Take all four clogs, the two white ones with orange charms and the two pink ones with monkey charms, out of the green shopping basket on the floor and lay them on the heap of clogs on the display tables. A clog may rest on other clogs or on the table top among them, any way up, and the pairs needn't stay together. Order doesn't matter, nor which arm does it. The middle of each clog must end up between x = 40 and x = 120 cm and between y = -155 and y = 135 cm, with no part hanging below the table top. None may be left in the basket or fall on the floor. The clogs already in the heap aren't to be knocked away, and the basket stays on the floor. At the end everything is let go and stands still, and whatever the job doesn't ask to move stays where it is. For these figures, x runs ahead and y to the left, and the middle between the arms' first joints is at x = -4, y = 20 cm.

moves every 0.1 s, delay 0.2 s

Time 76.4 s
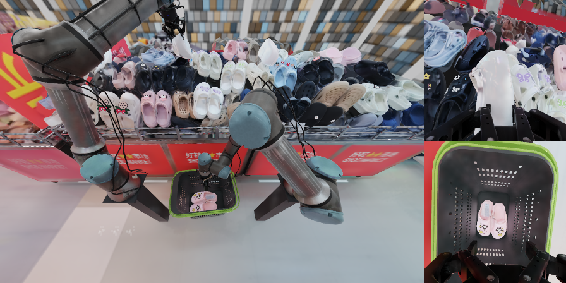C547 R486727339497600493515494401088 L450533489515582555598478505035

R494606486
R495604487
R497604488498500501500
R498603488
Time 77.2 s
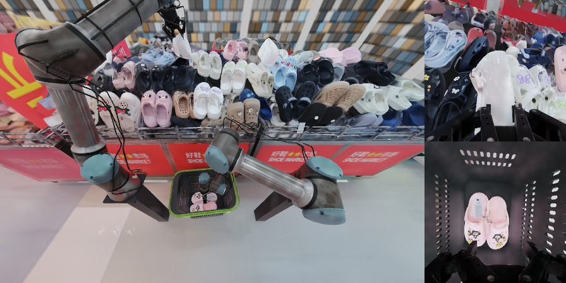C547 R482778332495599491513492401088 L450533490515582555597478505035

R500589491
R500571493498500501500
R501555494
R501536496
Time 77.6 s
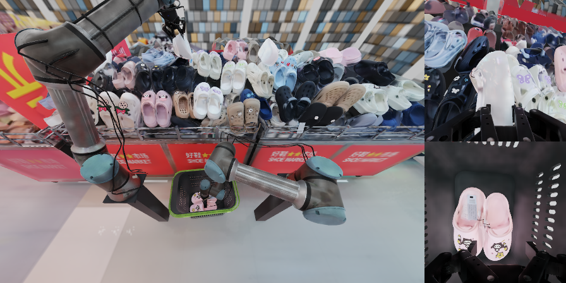C547 R482801330494599490513491401088 L450533490515582555597478505035

R501521497
R501511498
R501506499
R502503499
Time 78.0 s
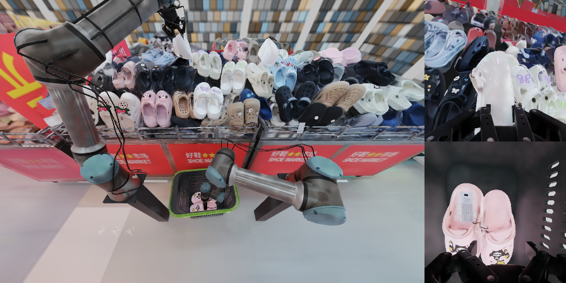C547 R481811329493599489513490401088 L450533490515582555597478505035

R502502499
hold
hold
hold
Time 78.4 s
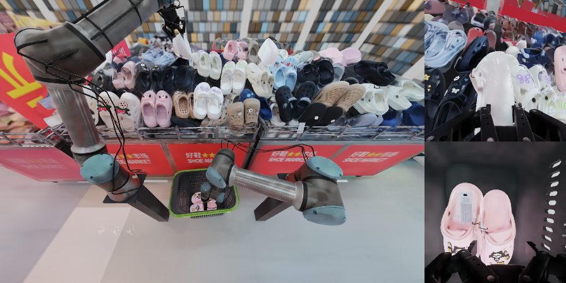C547 R482812329493599489513489401088 L450533490515582555597478505035

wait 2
R497503500 L499504501504499500490
R494506499501500501500 L499509501507499500490
R486516498502500503500 L499516502513498500490
R479524497503500504500 L499521501517497500490
R478533496503500504500 L499525501520496501490
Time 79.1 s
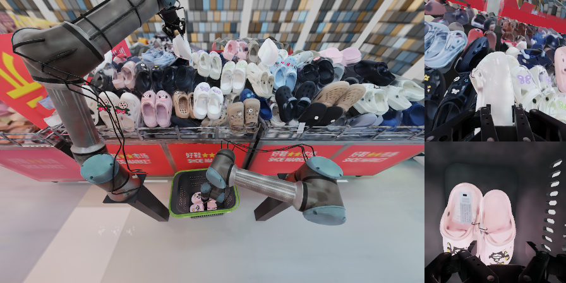C547 R481813329493599489513490401088 L450534490515581557597478505035

R479539495502500504500 L498527501522496501490
R484540495 L498526501520496501490
R489538496 L498524500519497501490
R493534496 L498517500513498501490
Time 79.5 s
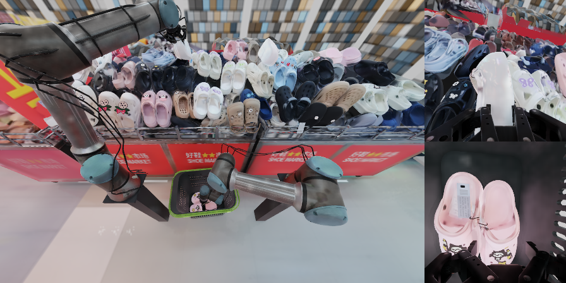C547 R477820328490599491514492401088 L450540491513571569597478505035

R495531497 L499511499509499500490
R496529497 L499506499505499500540
R496528497 L499503499502499500540
R497525497 L500501499501500500540
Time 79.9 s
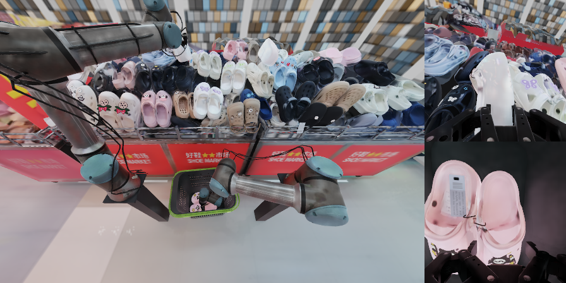C547 R475829327489599491514492401088 L450544491511562578597478504035

R497522497 L500500500501500500540
R498516498 L500497495500500500540
R498510499 L499493491500500500530
R499505499500500500460 L497485480500500500515
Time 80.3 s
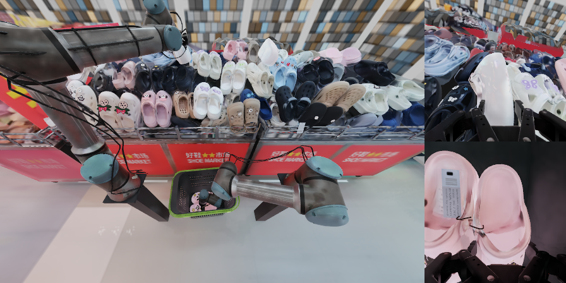C547 R474835327489599491514492401088 L450545491510561579597478504065

R499502499500500500460 L496478471500500500513
R499500500500500500460 L495474462500500500505
L494472455
R500494500500500500460 L494474443
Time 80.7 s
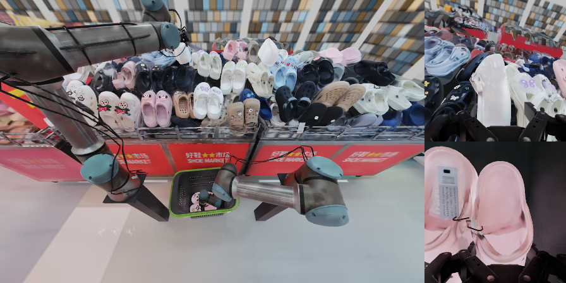C547 R474837327489599491514492401084 L449541487511560579597478504087

R500488500500500500460 L493476432
R501476501500500500460 L492479417
R500464503 L490481405
R499454504 L486487398498502501500
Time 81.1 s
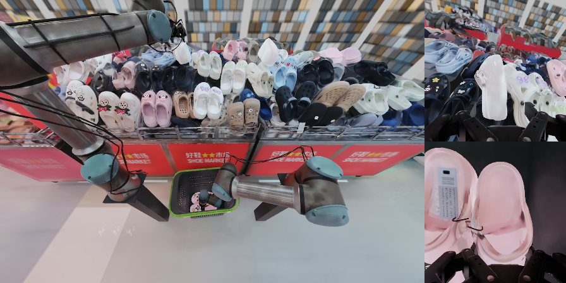C547 R474836326489599491514492401080 L448535474511560579597478504088

R500448505 L483492395497503502500
R502434508501500499490 L479499401491512507500
R504423510 L477504408485519512500
R506409512502500498490 L473510414481526516500
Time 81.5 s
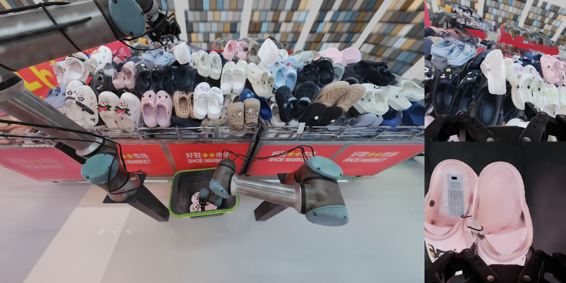C547 R475827327490599491514492401080 L445531450511561578598478503088

R508398514503500497490 L471514418477531519500
R509391515503500497490 L470518421476533520500
R510386516503500497490 L469521423475535521500
R510384516503500497490 L470528426474535521500
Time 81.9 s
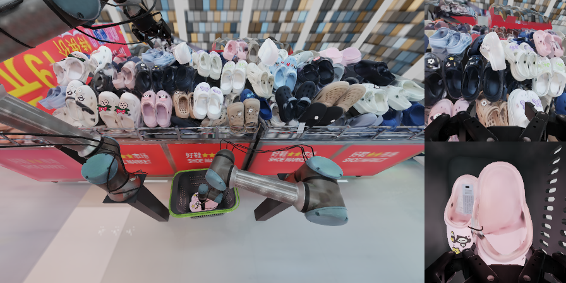C547 R476807329491599492513493401080 L439533429517573566598489486088

R511383516503500497490 L472533429474535521500
R512383516503500497490 L476540435474535520500
R513383516503500497490 L479545440474535520500
R513384516503500497490 L483551446474534520500
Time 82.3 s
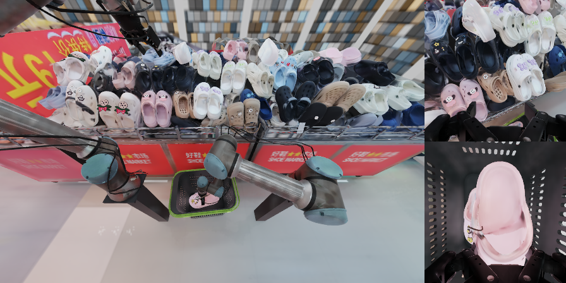C547 R478780333494600494513495401080 L432539411519588544591501459088

R514384516503500497490 L486555451474534520500
R515384516503500497490 L490554459477531518500
R516384516503500498490 L493552466479527516500
R517384516 L495542475483521513500
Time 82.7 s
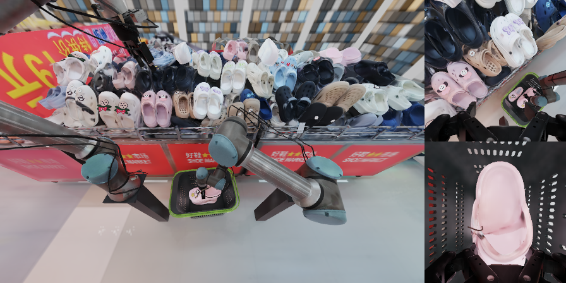C547 R481752336497600497513497401080 L428551398512597519575504434088

R518384516 L497533482487516510500
R518386516501500499490 L498521488492510506500
R519388516501500498490 L499513493495506504500
R517399514 L499507496497503502500
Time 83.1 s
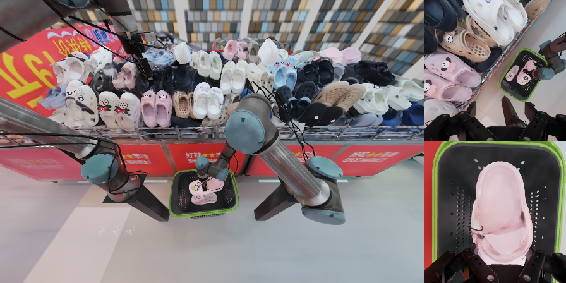C547 R484724340498600498513499401080 L427562391502600504561501420088

R516409512 L500503497
R513429510 L500501498
R510446507
R507465505
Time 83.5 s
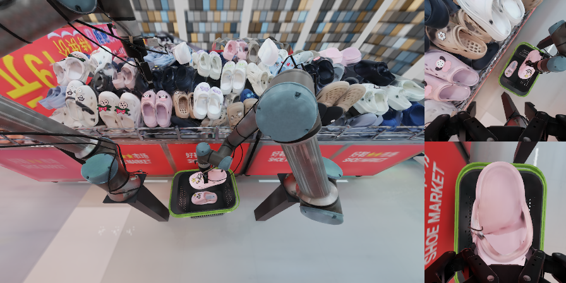C547 R488700344500600499513499401080 L427564390500600501558500418088

R505479503
R503489502
R502494501
R501497501
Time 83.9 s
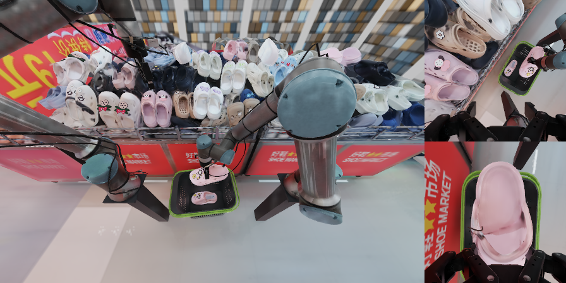C547 R490690345500600499513499401080 L427565390500600500557500418088

R501498501
hold
hold
hold
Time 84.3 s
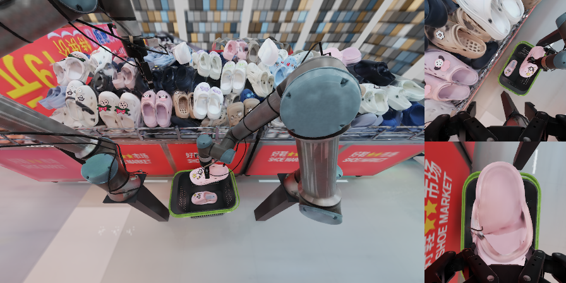C547 R490689345500600499513499401080 L427564390500600500557500418088

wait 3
R500494501
R501489501501501500490
R504472503501503501490
R507457505502505501490
R510435508502507502490
R513418510502509503490
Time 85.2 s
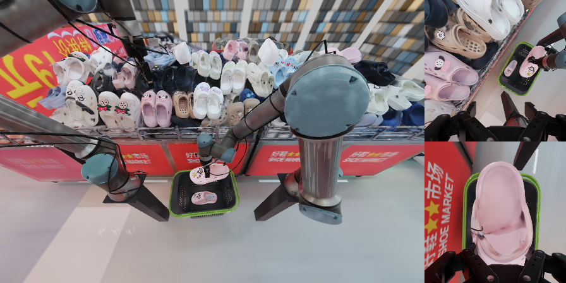C547 R491686346500600500512500401080 L427564390500600500557500418088

R515403512502510503490
R517395513502512503490
R517389514502512503490
R517386515503513504490
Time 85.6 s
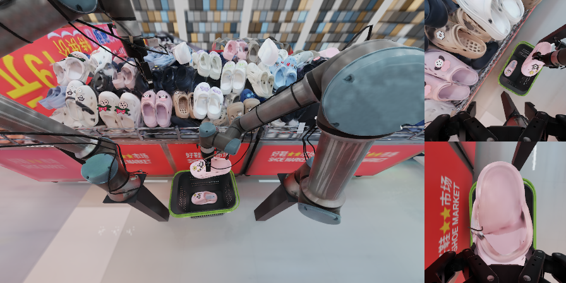C547 R493668348498600502506502400080 L427564390500600500557500418088

R518385515503513504490
R518384514503513504490
R518384514503512504490
R519384514502512504490
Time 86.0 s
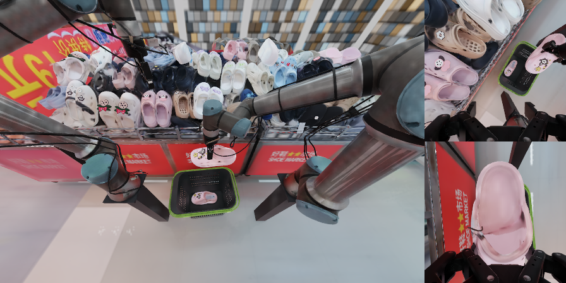C547 R497644351496600504496504400080 L427564390500600500557500418088

R521384516502512504490 L504503497
R523385518502513504490 L508505494500501500500
R527387522503513504490 L521514485500503501500
R531389526503514504490 L533520477500504501500
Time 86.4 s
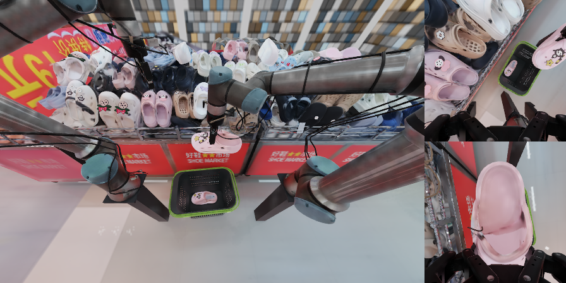C547 R501613356492599507485506401080 L427565390500600500557500418088

R538394532503514504490 L548534466499506501500
R544398538503515504490 L559546458499508502500
R551406545503517505490 L565559453499509502500
R557412550504518505490 L567570450499510502500
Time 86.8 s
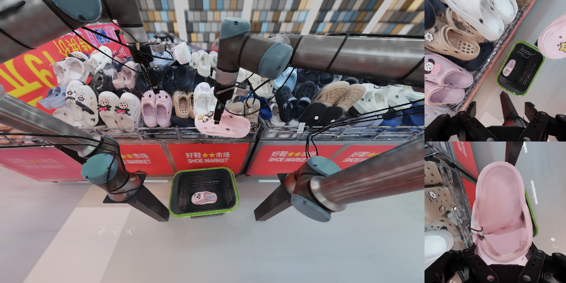C547 R508586362490599510473507404080 L434569385499600500555500416088

R564421557504520506490 L565580451499510502500
R569429561504521506490 L562588453499511503500
R574440566504521506490 L555595457499511503500
R577448569505522506490 L550600461499512503500
